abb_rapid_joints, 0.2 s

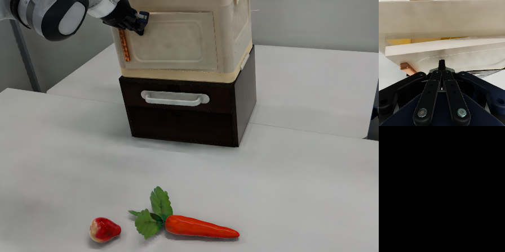R joints 42 37 -56 -69 46 136 -25, 859 86 369, 70 9 -70, 15 -99 2, 0. Camera 59 -615 751, 67 50 -55, 52 -84 -12
MoveAbsJ [42.3,36.9,-55.5,-69.1,45.5,136.3,-25.1], vmax, fine, tool0;
g_MoveTo 0.0;

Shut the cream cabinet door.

MoveAbsJ [40.5,39.1,-54.4,-66.3,47.7,138.5,-23.9], vmax, fine, tool0;
